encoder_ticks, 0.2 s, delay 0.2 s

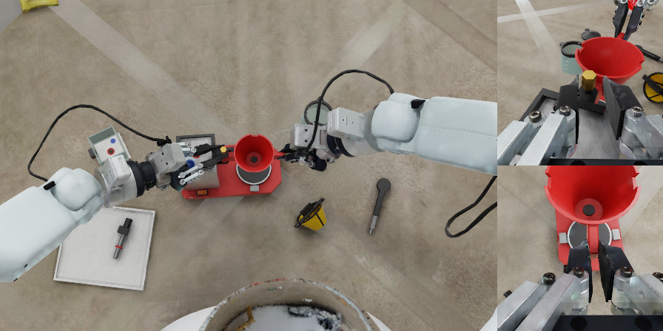R joints 16 52 -100 77 59 7 -21, 447 -78 152, 10 64 -76, 99 -15 0, 8. L joints 10 -48 73 -65 -57 -31 27, 461 37 180, 28 -89 -36, -95 -30 -1, 20. Camera 102 24 1435, 25 -3 -97, -11 -99 0
2230,2639,911,2925,2715,2128,1808,8,2165,1498,2874,1303,1402,1693,2350,20

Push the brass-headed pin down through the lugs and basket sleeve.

2230,2639,911,2925,2715,2128,1808,0,2153,1522,2876,1274,1405,1704,2349,0
